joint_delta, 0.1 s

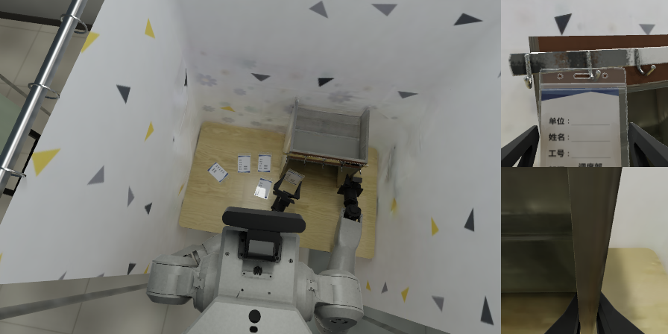R joints 19 -12 -15 98 -13 -11 10, 514 -424 186, 94 -6 -34, -6 -100 0, 12. L joints 0 16 -57 -92 -12 -25 -43, 431 -136 304, 85 -34 39, -33 -94 -10, 74. Camera 50 27 1564, 32 2 -95, 10 -99 1

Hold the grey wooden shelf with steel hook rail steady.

R500500500500500500500491 L510502493459547546528497
